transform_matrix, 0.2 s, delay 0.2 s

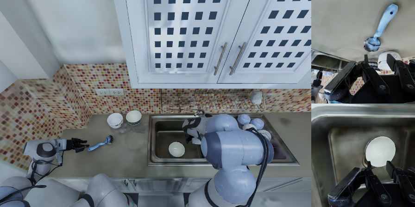R 416 -250 59, -2 22 -97, 2 97 22, 39. L 367 557 153, 42 -56 -72, 74 66 -8, 46. Camera -103 11 1077, 69 1 -72, 0 -100 -2
right matrix: -1.000 0.020 -0.022 0.416 0.015 0.975 0.222 -0.250 0.026 0.222 -0.975 0.059; gripper: 0.039
left matrix: -0.520 0.744 0.420 0.367 0.499 0.663 -0.558 0.557 -0.693 -0.080 -0.716 0.153; gripper: 0.046

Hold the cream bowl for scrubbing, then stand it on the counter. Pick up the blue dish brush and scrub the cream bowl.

right matrix: -1.000 0.017 -0.021 0.436 0.012 0.975 0.223 -0.237 0.025 0.223 -0.975 -0.003; gripper: 0.040
left matrix: -0.368 0.844 0.390 0.379 0.559 0.537 -0.632 0.585 -0.743 -0.015 -0.669 0.115
